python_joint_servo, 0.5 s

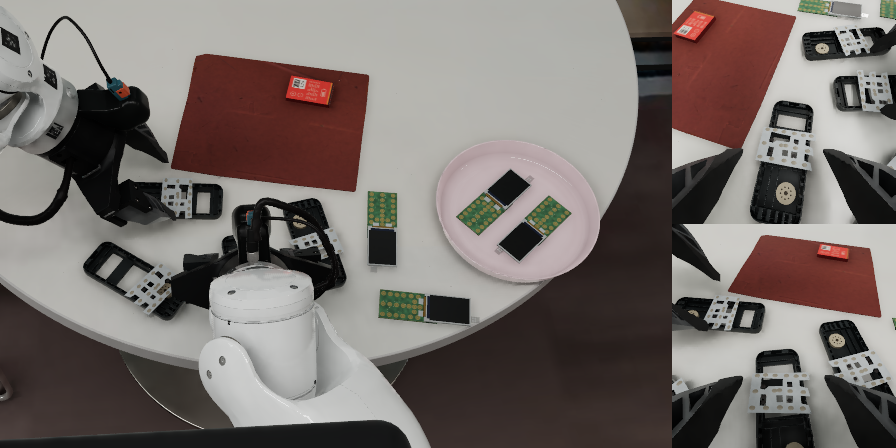R joints -86 -85 56 -99 36 46 -47, 461 -29 33, 71 3 -71, 4 -100 0, 62. L joints 37 -74 -46 -40 8 12 -69, 555 58 35, 9 -57 -82, -99 -14 -1, 64. Camera -1 -16 853, 52 -11 -85, -7 -99 8
right.servo_j([-1.503, -1.486, 0.979, -1.734, 0.637, 0.798, -0.827])
right.gripper.move(0.062)
left.servo_j([0.653, -1.291, -0.802, -0.703, 0.138, 0.206, -1.205])
left.gripper.move(0.064)

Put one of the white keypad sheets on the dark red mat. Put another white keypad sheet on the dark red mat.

right.servo_j([-1.491, -1.465, 0.938, -1.684, 0.664, 0.726, -0.841])
left.servo_j([0.653, -1.324, -0.795, -0.631, 0.143, 0.159, -1.180])
left.gripper.move(0.063)
